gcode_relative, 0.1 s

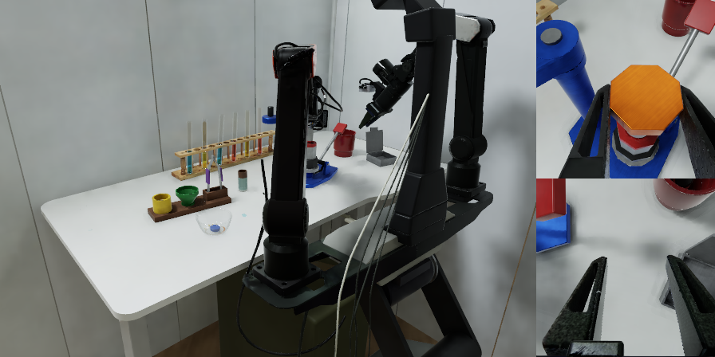R 344 -309 146, 56 15 -81, 20 -98 -5, 40. L 357 -65 192, 63 -69 -35, -74 -67 0, 42. Camera -496 756 501, 73 -57 -39, -61 -79 0

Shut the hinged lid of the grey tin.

T1 G91 G1 X2.8 Y-10.2 Z1.2 A-0.4 B1.1 C-1.8 S39.6
T2 G91 G1 X0.3 Y-0.2 Z-0.6 A0.0 B0.1 C0.4 S29.9
